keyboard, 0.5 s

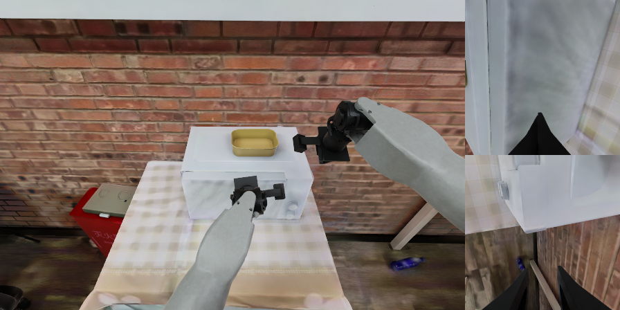R 268 466 504, 0 93 37, 1 -37 93, 26. L 46 575 462, 4 71 71, 13 70 -71, 0. Base. Camera 830, 0 67 74, 100 0 0

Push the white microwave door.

esc
